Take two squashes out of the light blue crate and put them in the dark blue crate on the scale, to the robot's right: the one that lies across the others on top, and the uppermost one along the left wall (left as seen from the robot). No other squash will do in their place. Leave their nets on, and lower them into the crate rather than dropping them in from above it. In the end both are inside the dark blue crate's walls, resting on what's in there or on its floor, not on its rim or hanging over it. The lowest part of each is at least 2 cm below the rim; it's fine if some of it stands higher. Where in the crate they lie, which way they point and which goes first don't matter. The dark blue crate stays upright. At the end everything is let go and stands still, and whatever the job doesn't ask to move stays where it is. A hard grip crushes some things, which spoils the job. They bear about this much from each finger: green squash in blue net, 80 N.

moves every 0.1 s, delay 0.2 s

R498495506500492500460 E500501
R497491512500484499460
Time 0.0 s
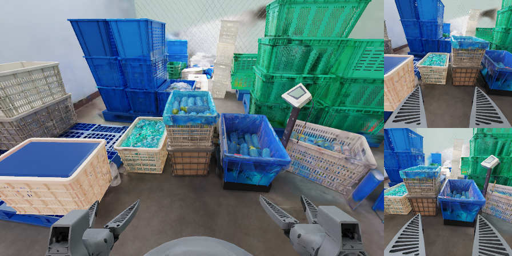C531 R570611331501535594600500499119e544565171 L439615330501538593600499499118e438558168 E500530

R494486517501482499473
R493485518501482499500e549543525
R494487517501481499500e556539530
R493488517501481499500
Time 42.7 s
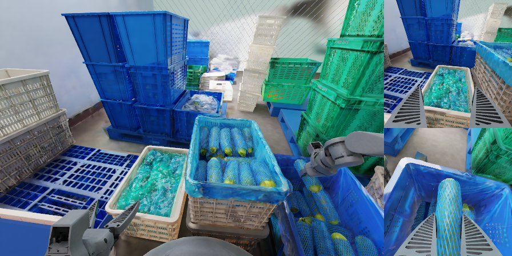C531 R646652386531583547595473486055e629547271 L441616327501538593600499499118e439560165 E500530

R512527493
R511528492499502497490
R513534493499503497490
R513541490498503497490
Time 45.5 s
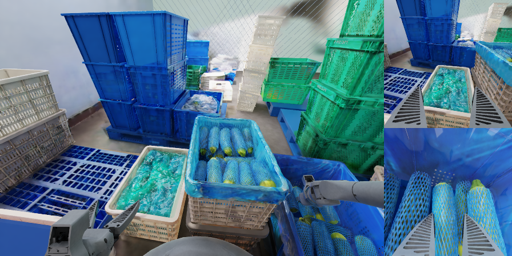C531 R659698384538581545592468479065e614573282 L441616327501538593600499499118e439560165 E500530

R498505495
R498505495
R498505495
R498505495
R498505495
R498505495
R498505495
R498505495
R490485489
R483465483
R485452487
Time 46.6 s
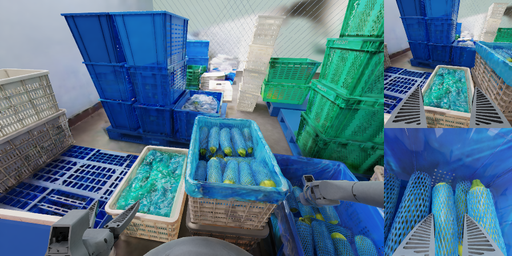C531 R658697383538581545592468479065e615572281 L441616327501538593600499499118e439560165 E500530

R494447494
R496445500
R496445504e512482486
R495444506e509485489
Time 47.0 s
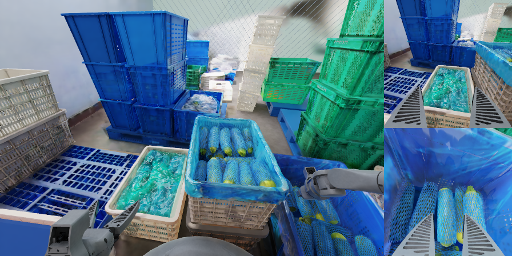C531 R651679380537582544593469479066e625559274 L441616327501538593600499499118e439560165 E500530

R497453497
R495450501
R494446506
R498468503
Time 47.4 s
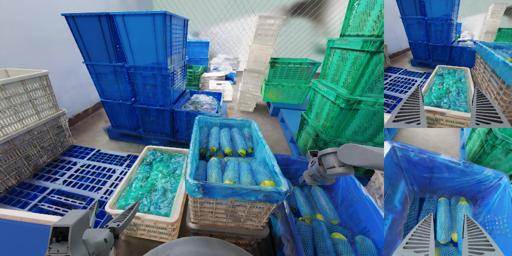C531 R648656382537582544593469479066e628553271 L441616327501538593600499499118e439560165 E500530

R501490500
R502502497
R501503496
R501503496
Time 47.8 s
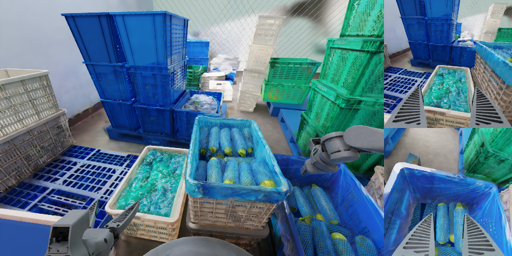C531 R647645384538581545593469479066e629549271 L441616327501538593600499499118e439560165 E500530

R501502497
R501502497
R501502498
R501502499
R500501499
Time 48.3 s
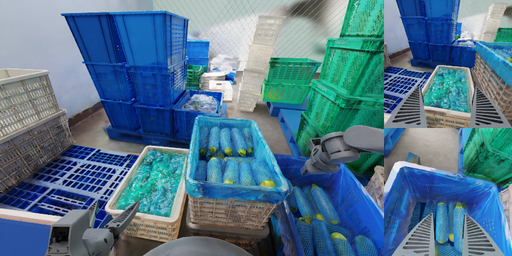C531 R647645384538581544593468479066e629549271 L441616327501538593600499499118e439560165 E500530

hold
hold
hold
hold
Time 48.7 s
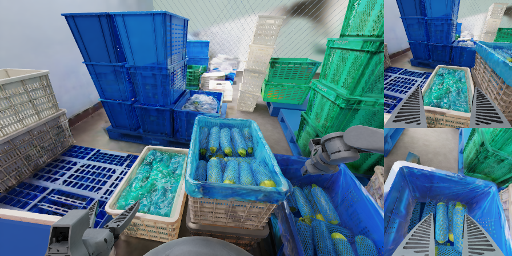C531 R647645384538581544592468479066e629549271 L441616327501538593600499499118e439560165 E500530

hold
hold
hold
hold
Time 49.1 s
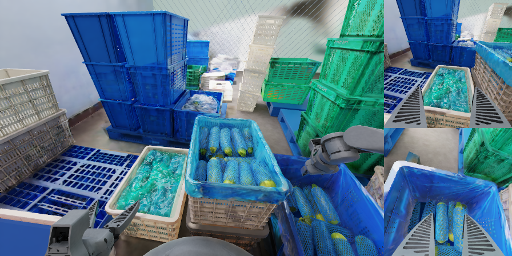C531 R647645384538581544592468480066e629549271 L441616327501538593600499499118e439560165 E500530

hold
hold
hold
hold
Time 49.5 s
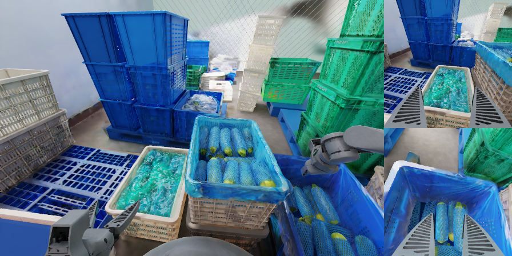C531 R647645384538581544592468480066e629549271 L441616327501538593600499499118e439560165 E500530

done
